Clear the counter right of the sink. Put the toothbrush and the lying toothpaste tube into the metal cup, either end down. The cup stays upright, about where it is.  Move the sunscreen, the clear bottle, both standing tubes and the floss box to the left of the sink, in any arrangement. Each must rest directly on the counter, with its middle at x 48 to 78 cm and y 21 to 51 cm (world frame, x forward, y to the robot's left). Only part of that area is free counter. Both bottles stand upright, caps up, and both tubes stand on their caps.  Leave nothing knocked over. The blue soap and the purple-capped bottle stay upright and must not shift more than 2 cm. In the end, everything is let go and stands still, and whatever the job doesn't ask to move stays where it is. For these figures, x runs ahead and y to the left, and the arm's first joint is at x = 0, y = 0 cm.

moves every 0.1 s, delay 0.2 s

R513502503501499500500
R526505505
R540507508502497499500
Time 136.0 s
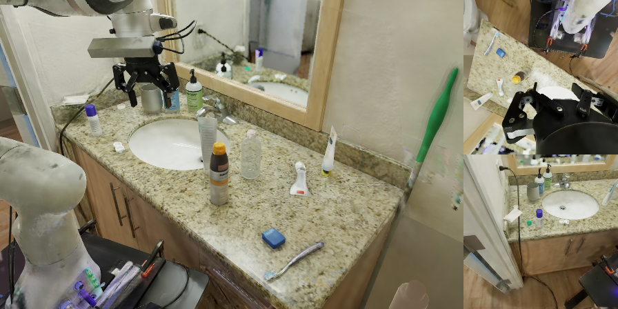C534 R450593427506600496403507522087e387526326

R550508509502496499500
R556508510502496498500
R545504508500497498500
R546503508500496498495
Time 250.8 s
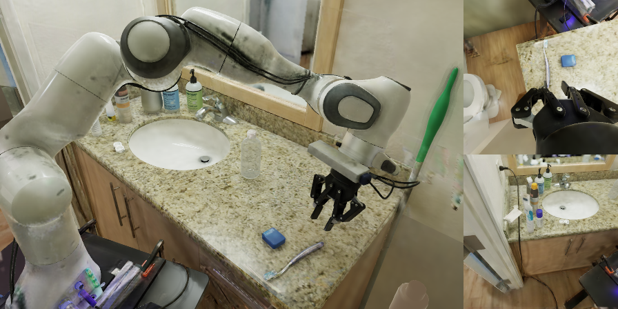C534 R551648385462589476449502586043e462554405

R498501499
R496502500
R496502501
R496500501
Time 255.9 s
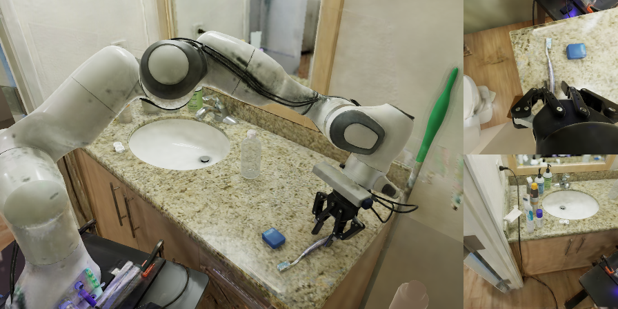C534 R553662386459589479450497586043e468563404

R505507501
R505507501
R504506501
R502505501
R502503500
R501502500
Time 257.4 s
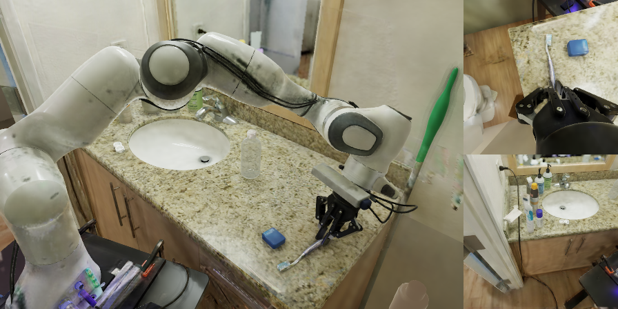C534 R554663387460589478450499587012e468564404

R501500499500500500488
R501500499500500500488
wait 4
R501494499
R501487499
R501477500
R500468501
R498464501
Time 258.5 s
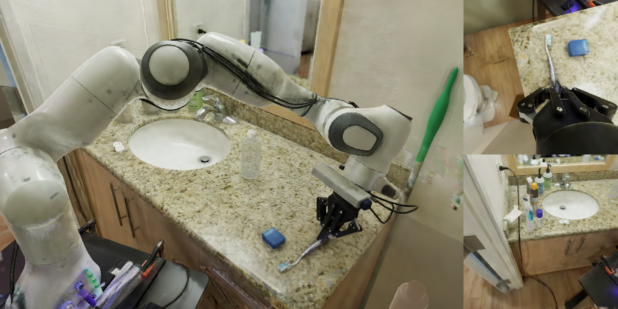C534 R554663386461589478451500587011e467563404

R495463501
R494471500
R493479499499499503490
R493486498498499503490
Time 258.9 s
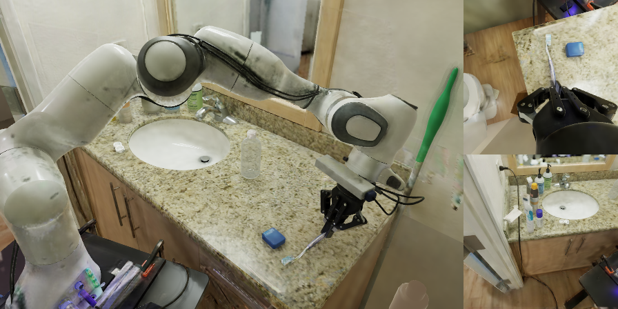C534 R556657387462590479451499587011e467562403

R493489498498498503490
R494490497498498503490
R494490497498498503490
R494490497498498503490
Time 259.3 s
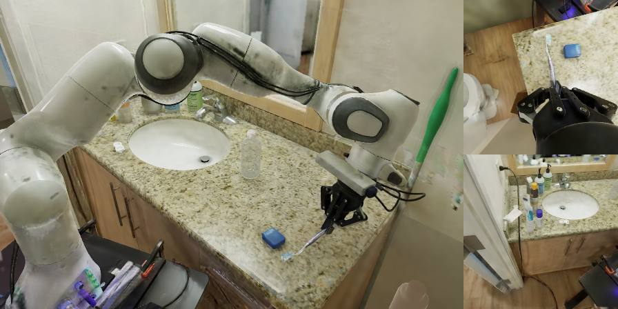C534 R555655387462590480451499587011e467560403

R494490497498498503490
R494490497498498502490
R496491498
R497493500
R497494501
R496495501
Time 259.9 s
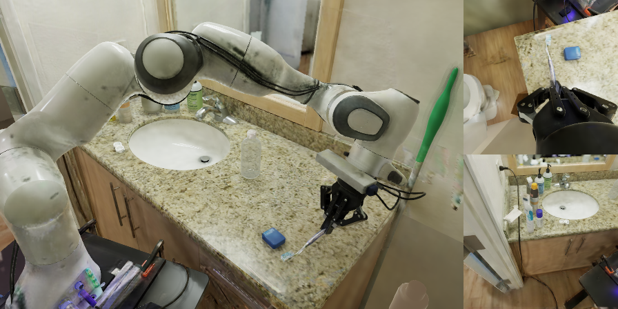C534 R555654386461590478451500587011e466560403

R496495501
R496495501
R496495501
R496495501
R497496502
R497497502
R498499501
R498500501
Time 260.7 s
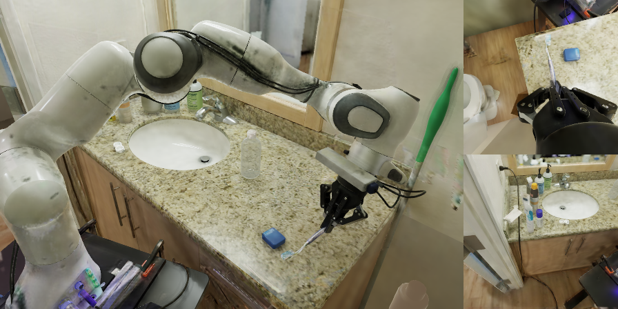C534 R555652386461589478450500587011e466560403

R498501500
R498501500
R498501500
R498501500
R487498507501499500490
R476496515501497500490
R465493522502495498490
R460491526503493497490
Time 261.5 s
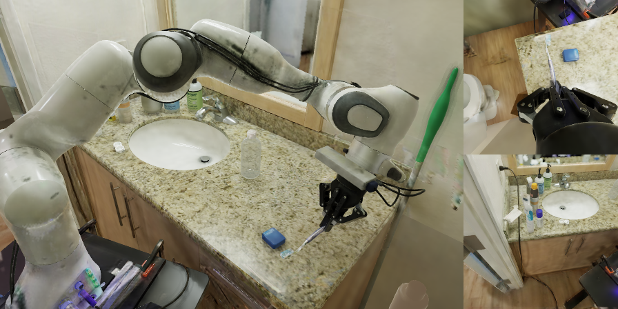C534 R553651387460589478450499586011e464557404

R455490526503492495490
R464492517503495496490
R463492515504495496490
R463493514505495495490
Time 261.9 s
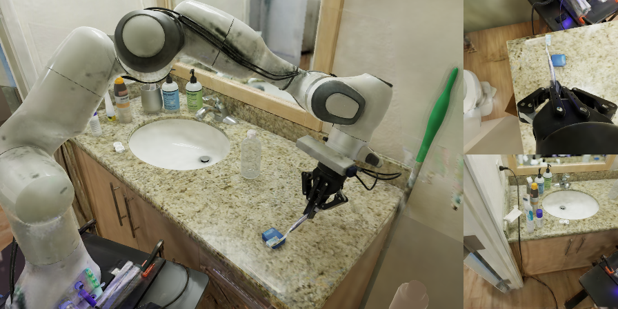C534 R544649396463590476443499582011e456549407

R460493515505494494490
R466494513504495495490
R464493516505495495490
R464492518505495494490
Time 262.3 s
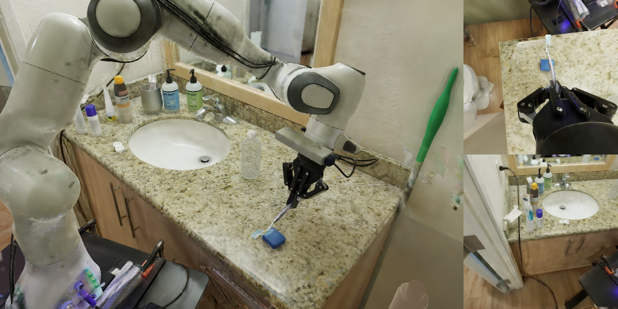C534 R534646402467591476437498578011e446539407

R462491520505494494490
R468492516505496494490
R467491519505496494490
R468491520506496494490
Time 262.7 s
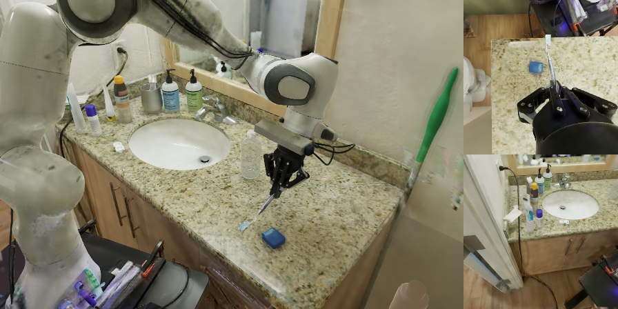C534 R523643410472593476430498571011e435530403

R466490524507495494490
R472492519506497495490
R472492522507496495490
R472491524507496495490
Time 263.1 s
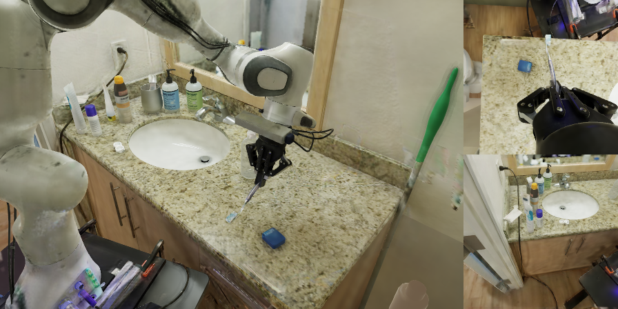C534 R514640417477595478424497565011e428523396

R470491529508495494490
R475492524507496495490
R475492527507496495490
R476491529508496495490
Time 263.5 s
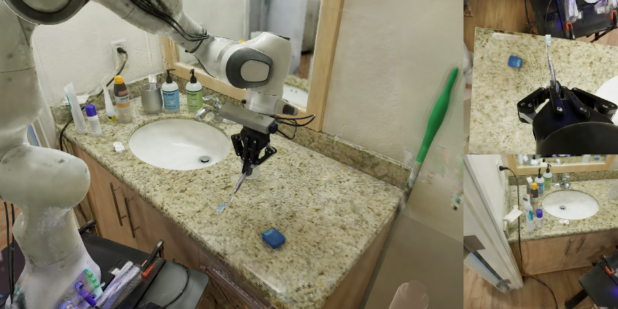C534 R507637424482596480420497560011e423520390

R476491533508495495490
R480493527507497496490
R480493529507496496490
R481492530508496496490
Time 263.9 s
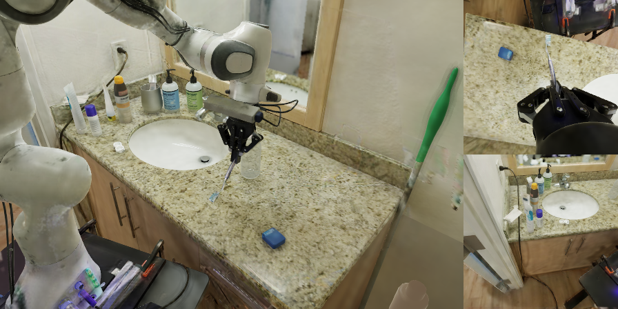C534 R499633435487598485415496552011e419517382

R479491535509495495490
R483493528508496496490
R482493529508496497490
R481493530508496497490
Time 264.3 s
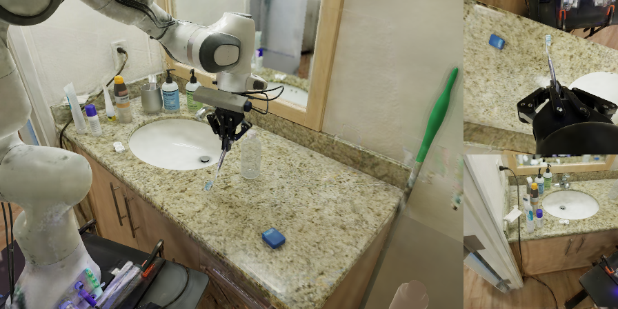C534 R494630444490599490411496546011e417516379

R480492535509495496490
R483494529508496497490
R482494530508496497490
R482494531509496498490
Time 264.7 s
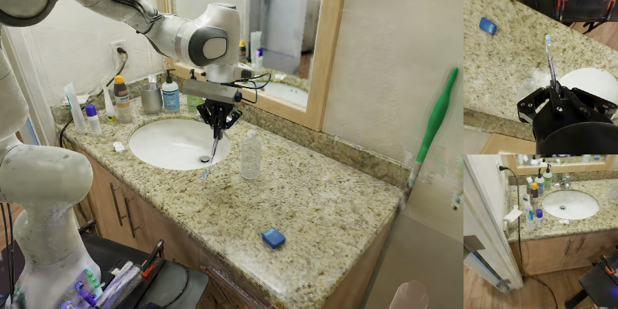C534 R488627454494600496408496538011e416515376

R480492535510495498490
R483495529509497499490
R481494531510496500490
R480494534511496500490
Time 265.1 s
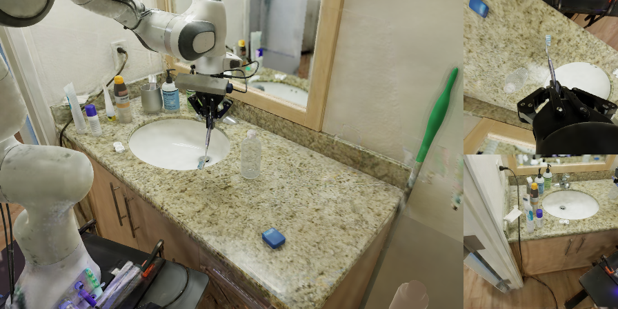C534 R481623465498600503404497529011e414515374

R477493539512495500490
R481495532510496501490
R480495533510495502490
R480494534511494502490
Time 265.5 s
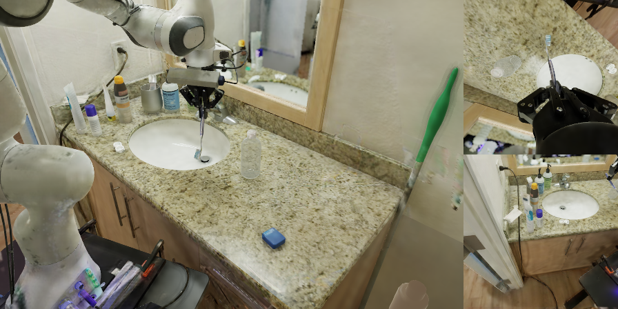C534 R476620474500599510403497524011e414515373

R479492539512494502490
R484494532510495502490
R483494534511495502490
R484492537511495502490
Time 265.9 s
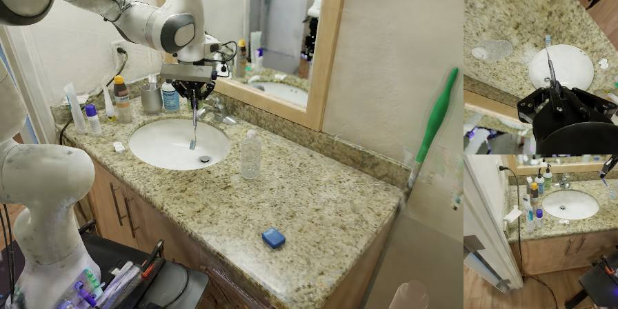C534 R468617485499598519401496514011e413515374

R482491541512494502490
R486493535510496501490
R487493537510496501490
R487493540511496502490
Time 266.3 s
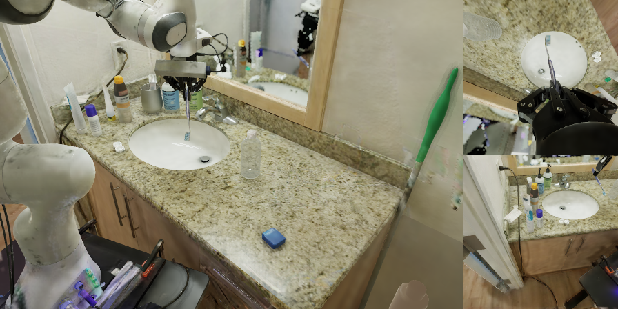C534 R462614493497596528400495507011e412514374

R486492545512495502490
R491496538509496501490
R492497540509496501490
R491496543510496501490
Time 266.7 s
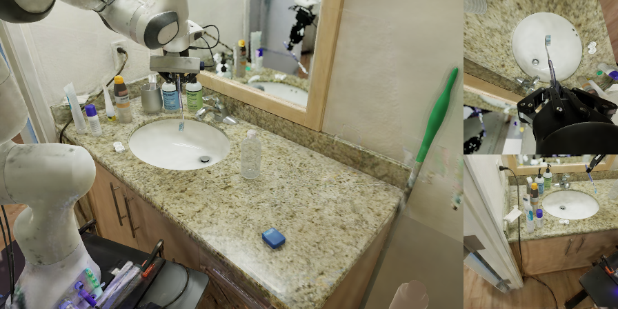C534 R454609503493592538400493498011e411515376

R489494548511495502490
R493497541509497501490
R493497542509497501490
R492496544510497501490
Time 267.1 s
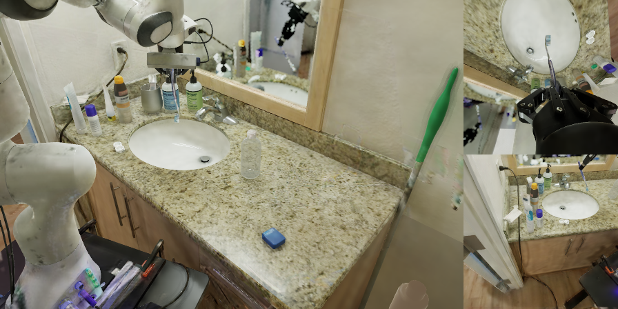C534 R448606513488588546401492490011e410515380

R489494548511496502490
R494497541509498501490
R494497542509498501490
R493496544510498501490
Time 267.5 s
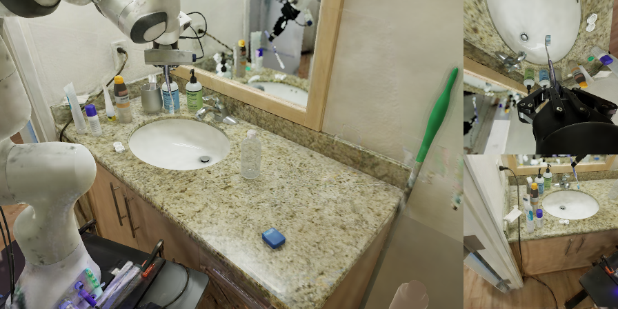C534 R441602523483583553402491483011e409516385

R490493548511497502490
R495496541509498501490
R494496542509498501490
R492495544510498502490
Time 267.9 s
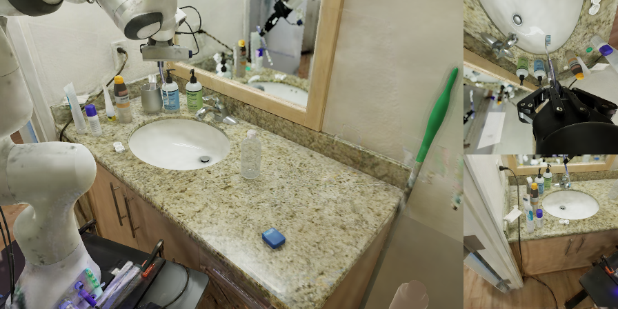C534 R435598533478578559403491476011e407517390

R489493547511498503490
R494496541509499502490
R494496541509499502490
R493495543509499503490
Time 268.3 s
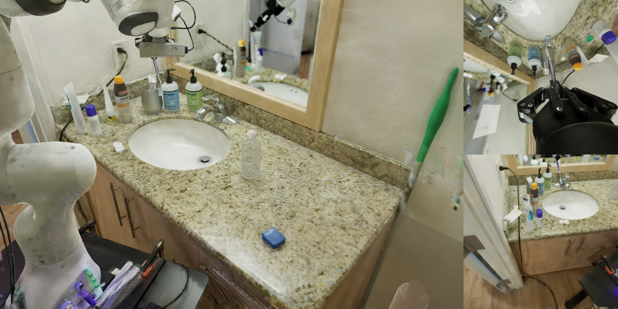C534 R428594543473571564405491470011e406518395

R490493546510498504490
R489494547510498504490
R490497545509498504490
R494500541508499503490
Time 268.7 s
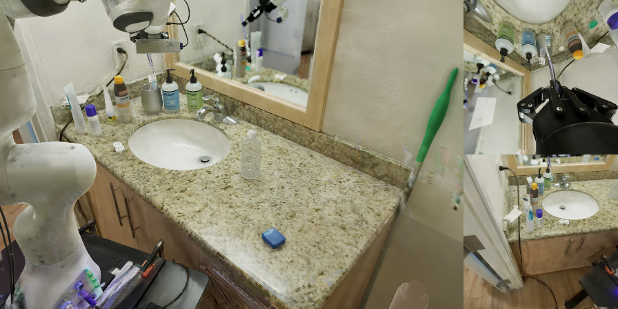C534 R422590551468565569407491465011e404520399

R501503532506500503490
R504507529505500503490
R506510526504500503490
R506511525504501503490
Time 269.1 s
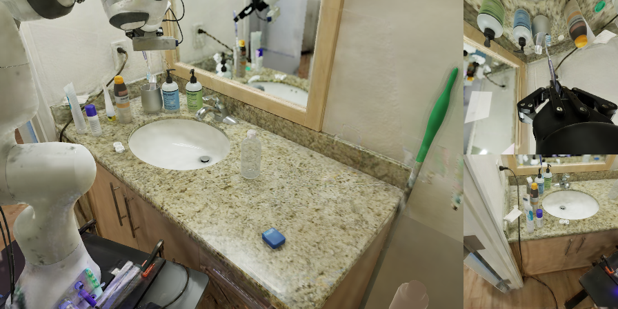C534 R415587560464559572408491461011e403523405

R507512523503501502490
R507512521503501502490
R508513519502502502490
R510515518502502502490
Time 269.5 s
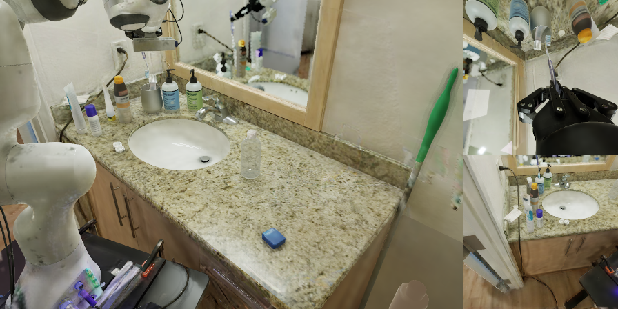C534 R413588563462557573409491459011e403524408

R510516518502502502490
R511516517501502501490
R512514515501503501490
R512511513501503501490
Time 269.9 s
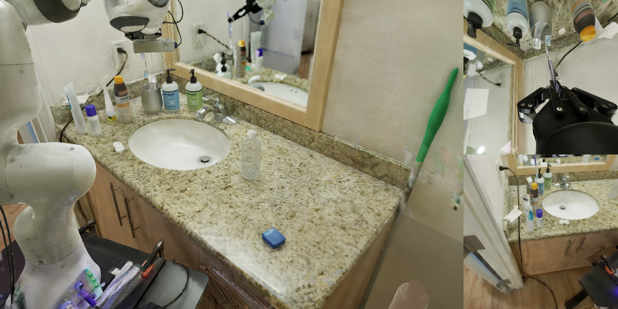C534 R412589565461556573409491458011e403525410

R512510511501503501490
R513509510501503502490
R513510510501503502490
R513510510501503502490
